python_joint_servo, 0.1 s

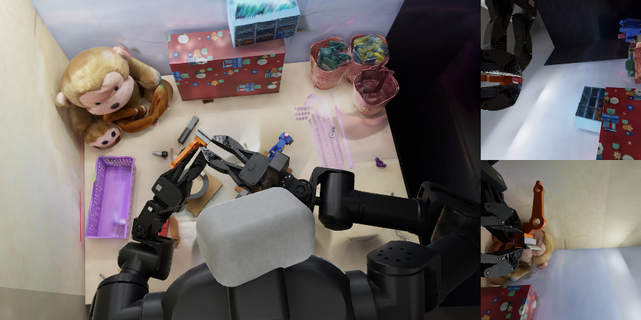R joints -36 -53 70 -136 -51 3 -24, 396 71 368, 64 77 -4, 76 -64 -7, 25. L joints 17 28 -16 -106 -151 36 26, 402 91 337, 65 -64 41, 70 72 2, 11. Camera 6 15 1266, 35 -2 -93, -10 -99 -2
right.servo_j([-0.632, -0.927, 1.213, -2.382, -0.887, 0.045, -0.427])
right.gripper.move(0.025)
left.servo_j([0.289, 0.488, -0.283, -1.855, -2.636, 0.623, 0.450])
left.gripper.move(0.011)

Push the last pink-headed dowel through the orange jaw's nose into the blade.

right.gripper.move(0.000)
left.servo_j([0.292, 0.496, -0.279, -1.869, -2.638, 0.614, 0.444])
left.gripper.move(0.000)
